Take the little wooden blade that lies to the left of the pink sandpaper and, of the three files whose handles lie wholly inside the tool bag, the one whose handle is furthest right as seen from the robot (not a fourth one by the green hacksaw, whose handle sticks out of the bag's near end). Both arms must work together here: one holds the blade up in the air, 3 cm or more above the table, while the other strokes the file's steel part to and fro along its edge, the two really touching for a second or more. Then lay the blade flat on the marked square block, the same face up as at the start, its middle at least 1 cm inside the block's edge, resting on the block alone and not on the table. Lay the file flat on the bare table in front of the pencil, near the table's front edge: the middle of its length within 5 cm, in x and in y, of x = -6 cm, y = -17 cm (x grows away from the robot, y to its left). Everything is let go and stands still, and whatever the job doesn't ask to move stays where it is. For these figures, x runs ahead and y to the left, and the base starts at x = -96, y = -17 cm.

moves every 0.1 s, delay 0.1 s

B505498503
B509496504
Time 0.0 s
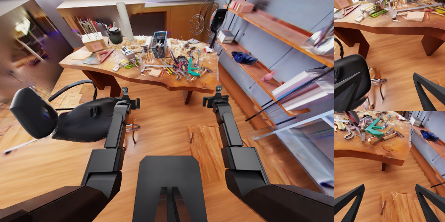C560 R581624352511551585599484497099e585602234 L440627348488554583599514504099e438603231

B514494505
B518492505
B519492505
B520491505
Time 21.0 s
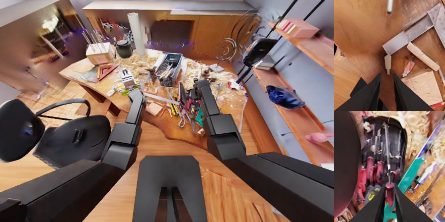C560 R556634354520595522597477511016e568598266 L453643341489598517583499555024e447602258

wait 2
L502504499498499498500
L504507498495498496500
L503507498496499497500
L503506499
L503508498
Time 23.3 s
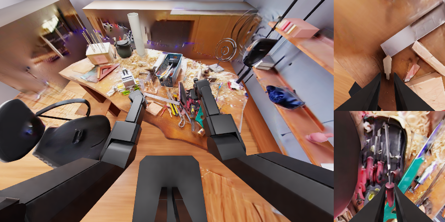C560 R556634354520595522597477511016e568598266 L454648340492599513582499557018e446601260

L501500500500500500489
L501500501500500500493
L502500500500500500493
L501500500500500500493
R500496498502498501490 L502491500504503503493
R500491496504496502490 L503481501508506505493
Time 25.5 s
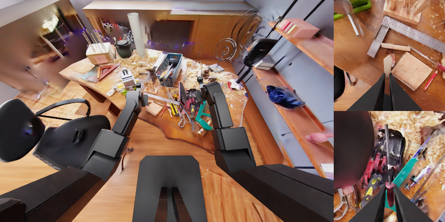C560 R556624347506591541596483524016e575602254 L460632342497591541600499508008e431601252

hold
L498500500
L498500500
L498500500
L498500500
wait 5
R491499492501494505490 L507497498502507497493
R482498484502489510490 L514495496504514494493
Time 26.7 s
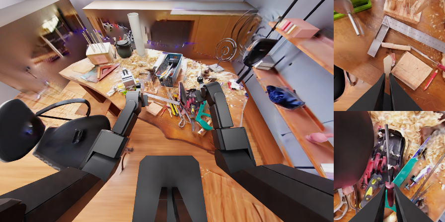C560 R555624347503591541596485526016e575603253 L461632341499591541600498506008e430601251

R476497472504484514490 L519491492507520492493
R469495467505481518490 L524489491508525490493
R470494465505480518490 L525487491509527489493
R468494466505480519490e522498475 L524488492509526490493
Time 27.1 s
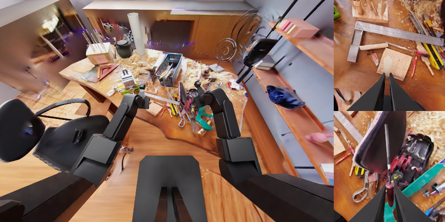C560 R541622334465584542584509553016e580604243 L472628338531584545593483468008e422599247

R470496467505480518490e524496479 L525489491508526490493
R468499464505478516490 L528491490507527490493
R464502468504478518490 L526493492507526491493
R463505473503478518490 L524492497507526490493
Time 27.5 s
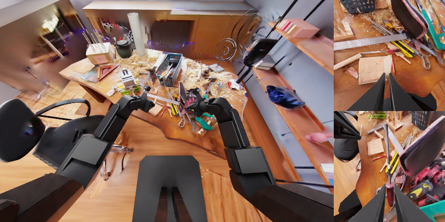C560 R529618323435567536563521575016e586604236 L482624332557572539573476436008e415596247

R465515486501479517490 L524490499508526490493
R462518495501479518490 L523492499507526491493
R465518509500482515490 L522495498505523492493
R468516516500484514490 L518496501505519493493
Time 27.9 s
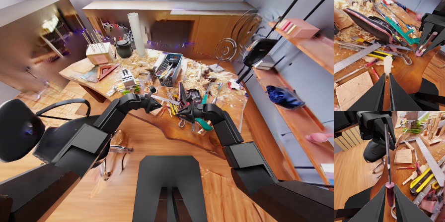C560 R515621316412545515529528591016e587602241 L493619328580557519539477411008e413591256

R472513514500488510490 L514497502503513495493
R479513511498492507490 L513498503502510497493
R489507505499496503490 L512497502501506497493
R494503506e500495511 L508498505
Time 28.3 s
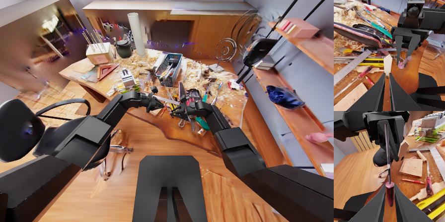C560 R506625319405532500510529595016e582601254 L497618327586551507520479404008e413588263

R496498504e504496507 L505498504
R498499502 L505497504
R500497505 L506497503
R499496505 L506497503
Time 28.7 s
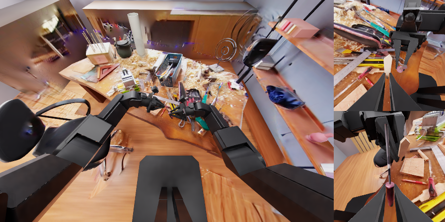C560 R505625319405531500510530595016e582600256 L497618327586551506520479404008e414588264

R498497503 L506496503
R498499501 L503497502
hold
hold
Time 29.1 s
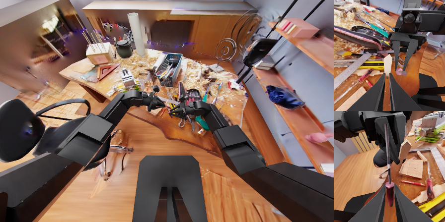C560 R504625320405531500510529595016e582600257 L498617328586550506519479404008e415588265

hold
R503505503
R507511506
R507511508
R505507508e507492511
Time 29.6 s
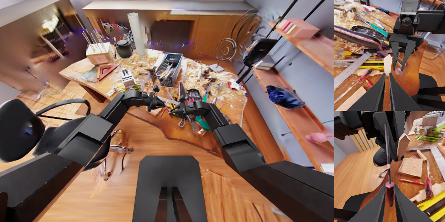C560 R505627321405532499509529595016e582599258 L498617328586550506519479404008e415588265

R503503507e510491512
R505506503
R503501503
R501496503
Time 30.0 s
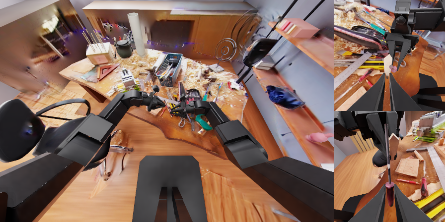C560 R506627323405531500509529595016e585596262 L498618328586550506519479404008e415588265

R499487505e508494507
R498481508e510492508
R499481508 L501501498
R498482507
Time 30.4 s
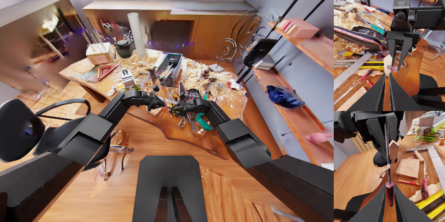C560 R505624324405532499509531595016e586595263 L498617329586550507519479404008e415588265

R500494503 L501501498
R503502502
R505512499
R506518497
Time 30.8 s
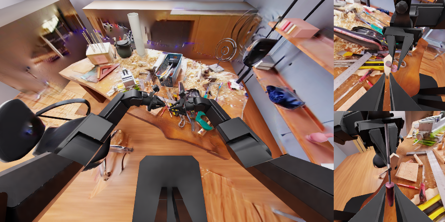C560 R504623325405531499509529595016e587595264 L498617329586550506519479404008e415588265

R505517497e504498500
R505515496e505497501
R504508498
R503498502
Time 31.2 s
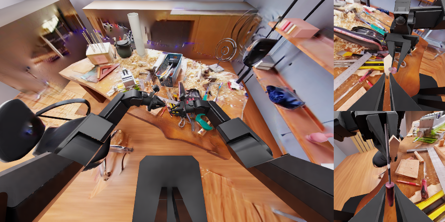C560 R506627323405531499509529595016e587594264 L499617329586550506519479404008e415588265

R500488505
R499481508
R498480508
R498482507
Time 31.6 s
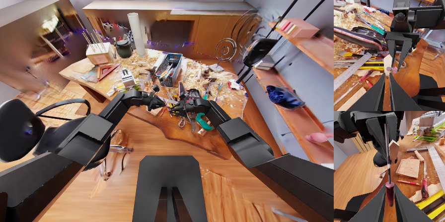C560 R505624324405532499509531595016e588594265 L499617329586550507519479404008e415588265

R501493504
R503502502e504496503
R505512499e504497501
R508520496
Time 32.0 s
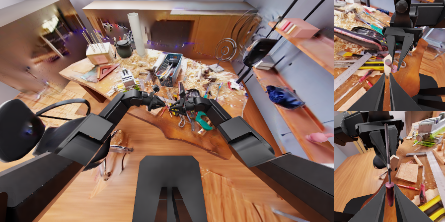C560 R504622325405530500509529595016e589593265 L499617329586550506519479404008e415588265

R507520496
R506517496
R503507498
R501499500
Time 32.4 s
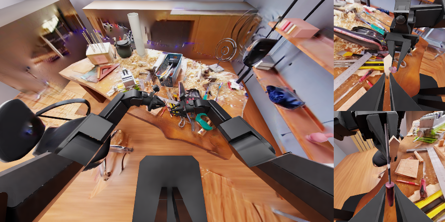C560 R506627324405531499508528596016e589593266 L499617329586550507519479404008e415588265

R499490503
R497484505
R498482505
R499484505e506495504
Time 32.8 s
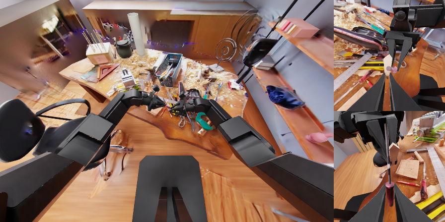C560 R505624324405532499509531595016e589593266 L499617329586550507519479404008e415588265

R501491504e506495504
R502495504
R501496503
R502496503
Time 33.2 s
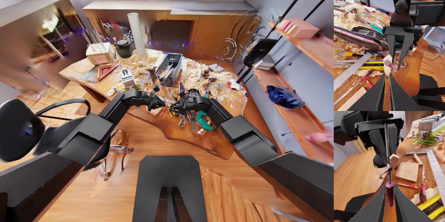C560 R504621325405532499509530595016e590592267 L499617329586550507519479404008e415588265

R502497503
R502497503
R501497502
R501498502
R501498502
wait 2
R501500496 L495501504499498502493
R502501491 L491503509498496503493
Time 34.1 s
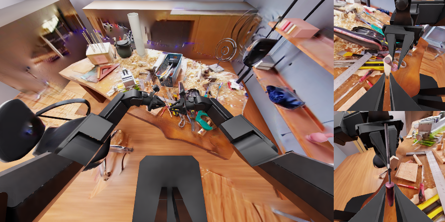C560 R505621326405532500510529595016e591592266 L498618329585551507520479404008e415588265

R503506480500501494490 L481507514493488509493
R503513470499502488490 L471511520488480515493
R502517460500501483490 L468509516488479517493
R501515462501502479490 L470506515489479516493
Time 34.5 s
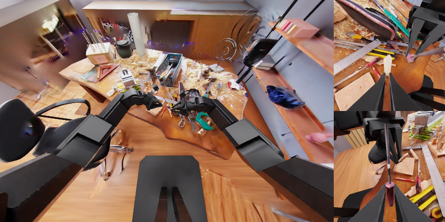C560 R508623323411545505519526595016e594593261 L492624333574566513542471414008e414588264

R499512465502502478490 L473503517490479515493
R496511465502501479490 L473505517490479516493
R494514469501501479490 L478505516489479516493
R492514472501502479490 L486504514489479515493
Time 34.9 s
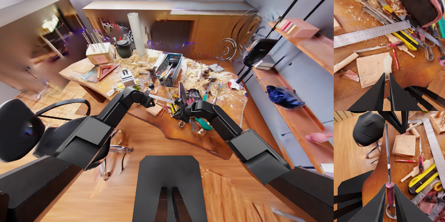C560 R512629315433573513534514593016e596596253 L479631337548586517573471438008e415589262

R487514478501502479490 L493502513490479514493
R479514479500501481490 L495501514490479515493e516495524
R475516486500502480490 L501501512490480516493e519491530
R475518491499502479490 L501504510490481518493
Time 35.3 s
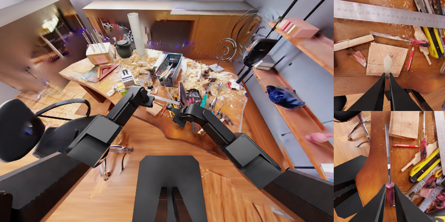C560 R512635312464591520543497590016e589599252 L474637338521597509594482470008e422590267

R472519494499502479490 L507507505488479516493
R476521501500503478490 L510510503487479516493
R481520498498501487490e472500516 L503508508492485514493
R487520494497499494490e486499509 L493507513497492513493
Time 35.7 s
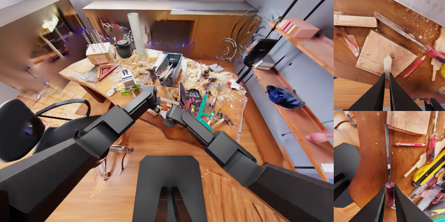C560 R504641313493597524546482587016e575601257 L478642336499600492600501500008e431586279

R498517494498499496490 L494507508498493505493e507486517
R499513494 L498505506500498502493e501486515
R497508494 L494498509
R496506494 L491497507
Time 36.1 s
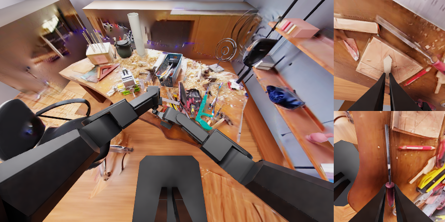C560 R503645313497597523545481587016e572601260 L479645337493599490600507504008e434580287

R496505494 L490497507
R497504494 L490496507500497502493
R497504494 L491497506
R497504494 L492498505
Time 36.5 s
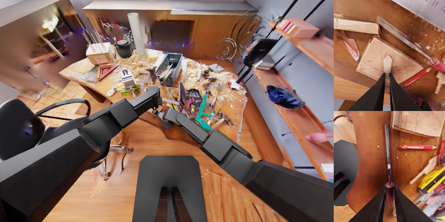C560 R503646313498597522545481587016e572601260 L478645338493599489600508505008e434580287

R497503494 L496498503
R497502495 L499498502
R497501496 L500498502
R498501497 L500498501
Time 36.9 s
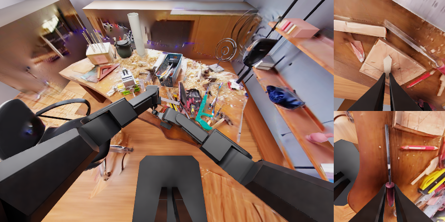C560 R503646313498597522545481588016e572601260 L477645338492599489599509506008e434579288

R499501498 L501498501
R500501498 L502498501
R500501498 L502498501
R500501498 L502498501
R500501498 L502498501
R500501498 L502499500
L502499500
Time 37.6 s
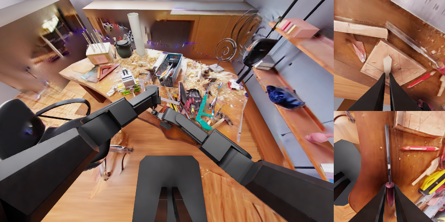C560 R503646312498598522544481588016e571601260 L476645339492599489599509507008e434579288

L502499500
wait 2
R500500500500500500515 L502499500501501499517
R500500500500500500515 L501500500500501499517
R500500500500500500513 L501500499500500500514
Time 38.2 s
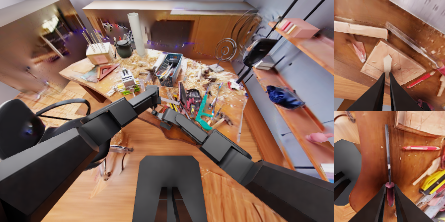C560 R503646312498598522544482588022e571601259 L476645339492599490599509507015e434579288

hold
hold
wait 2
R503482500503500505500 L496482500505501500500
R505463500505500510500 L492464500510501500500
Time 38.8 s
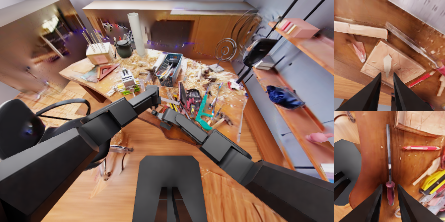C560 R502646312497598522544482588029e572601259 L476644339492599491599509507023e432579288

R512453502508502514500 L485460501516503501500
R520455507510505514500 L482465501519503501500e463483496
R521460503510505514500 L486469498519504500500e465482496
R520460502510504514500 L484467498519505503500
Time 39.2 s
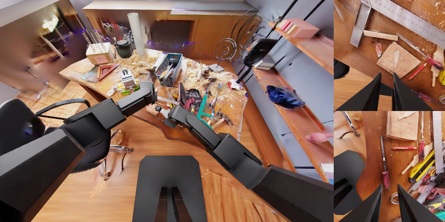C560 R506632312482593531550482585029e580601254 L471631339491599512599508509023e422576286

R514472502506503509500e522495493 L492475501512503501500
R508485503503502503500e512495501 L501491498503502499500
R501493503 L502499499
R500495503
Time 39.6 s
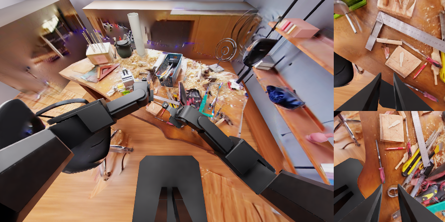C560 R510625311474589536555483582029e587600250 L467624340489596526599509507023e415572284

R501495503
R501495503
R501495503
R501495503
R501496503
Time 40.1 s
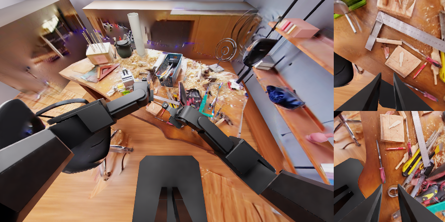C560 R510625311474589536555483582029e587600250 L467624340489596526599509507023e415572284

R501497503
hold
hold
hold
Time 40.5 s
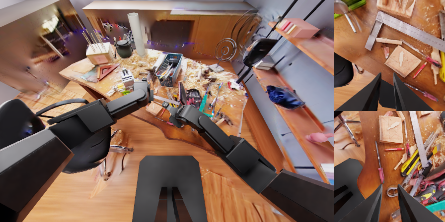C560 R510624312474589537555482582029e587600251 L467624340490596526599509507023e415572284

hold
hold
hold
hold
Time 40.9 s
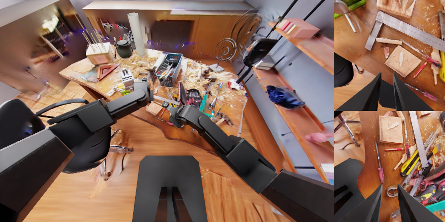C560 R511624312474589537555482582029e587600251 L467624340490596526599509507023e415572284

hold
hold
hold
hold
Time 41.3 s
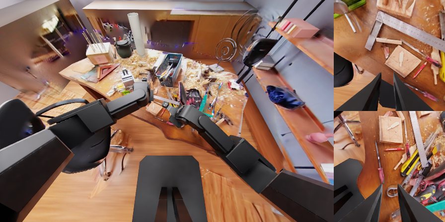C560 R511624312474589537555482582029e587600251 L467624340490596526599509507023e415572284

hold
hold
hold
hold
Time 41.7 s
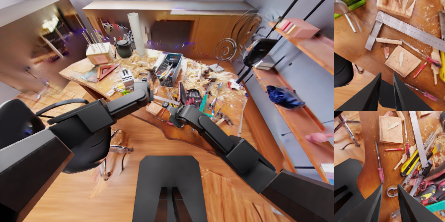C560 R511624312474589537555482582029e587600251 L467624340490596526599509507023e415572284

done
